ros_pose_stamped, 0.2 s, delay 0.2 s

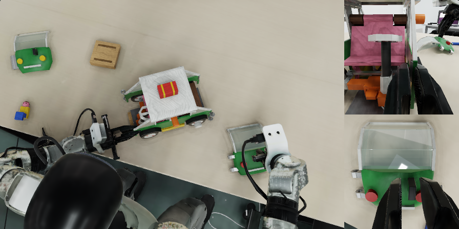R 297 -285 63, 37 27 -89, 55 -83 -3, 20. L 230 44 77, 59 -80 11, -80 -60 0, 6. Camera 55 -128 928, 28 11 -95, 36 -93 0
right_pose: {position: {x: 0.2969, y: -0.2846, z: 0.0633}, orientation: {x: -0.931, y: -0.276, z: -0.223, w: 0.081}}
right_gripper: {position: 0.0203}
left_pose: {position: {x: 0.2304, y: 0.0436, z: 0.0771}, orientation: {x: 0.598, y: -0.300, z: 0.665, w: 0.333}}
left_gripper: {position: 0.0060}

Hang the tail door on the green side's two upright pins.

right_pose: {position: {x: 0.2919, y: -0.2932, z: 0.0608}, orientation: {x: -0.958, y: -0.277, z: -0.066, w: 0.023}}
right_gripper: {position: 0.0209}
left_pose: {position: {x: 0.2306, y: 0.0437, z: 0.0772}, orientation: {x: 0.598, y: -0.300, z: 0.665, w: 0.333}}
left_gripper: {position: 0.0000}
